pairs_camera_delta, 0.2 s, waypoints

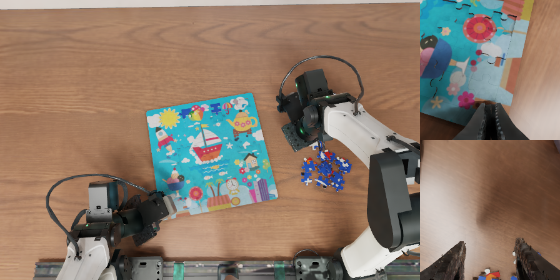R 225 -10 897, -2 20 98, 88 -45 11, 42. L -114 180 860, 61 -2 80, 44 85 -31, 0. Camera 890, -2 -33 -95

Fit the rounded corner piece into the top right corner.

R: position x=+29 y=+0 z=-12 rotation rx=+3.7 ry=+3.4 rz=+10.5 grip=+1 | L: position x=-5 y=+11 z=+7 rotation rx=-1.9 ry=-2.5 rz=+0.7
